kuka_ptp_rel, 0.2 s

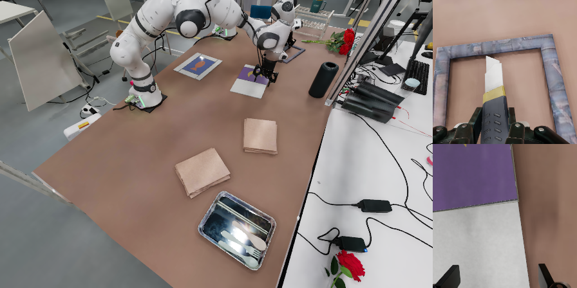R joints 23 52 19 -73 -15 114 -46, 563 -94 56, -11 -7 -99, 99 2 -12, 88. L joints -56 35 41 -126 16 151 -103, 560 485 49, 14 48 -87, 94 -33 -3, 32. Camera 819 -1102 767, -30 51 -80, 87 50 -1

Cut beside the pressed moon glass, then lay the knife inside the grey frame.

R: PTP_REL {A1 -1.54, A2 4.18, A3 1.86, A4 5.35, A5 1.03, A6 -2.54, A7 -5.08}
R: GRIP(88.0)
L: PTP_REL {A1 -0.09, A2 -0.10, A3 0.08, A4 -0.04, A5 -0.13, A6 0.05, A7 0.05}
L: GRIP(0.0)
